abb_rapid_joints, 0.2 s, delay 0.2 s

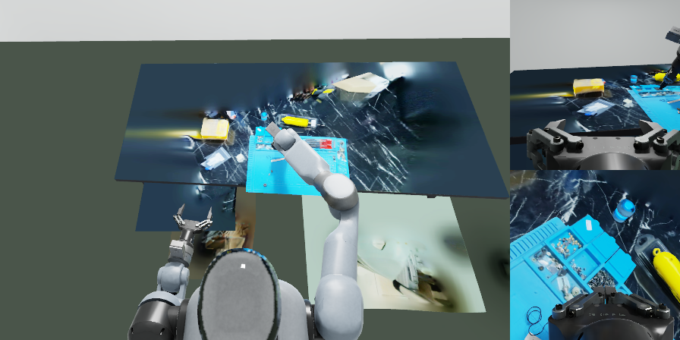R joints 18 78 -76 38 67 -36 -6, 794 -120 21, 55 6 -83, 61 -70 36, 2. L joints 98 -81 -35 -129 -8 15 7, 424 207 130, 95 -15 -26, -16 -99 -2, 103. Camera -26 -32 1286, 46 1 -89, 0 -100 -1
T_ROB_R: MoveAbsJ [17.8,77.9,-76.0,37.9,67.4,-36.0,-6.5], vmax, fine, tool0;
T_ROB_R: g_MoveTo 2.3;
T_ROB_L: MoveAbsJ [97.6,-80.7,-34.9,-128.9,-8.0,15.1,6.8], vmax, fine, tool0;
T_ROB_L: g_MoveTo 103.2;

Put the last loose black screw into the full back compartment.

T_ROB_R: MoveAbsJ [17.9,77.9,-76.0,38.0,67.4,-36.1,-6.4], vmax, fine, tool0;
T_ROB_R: g_MoveTo 17.2;
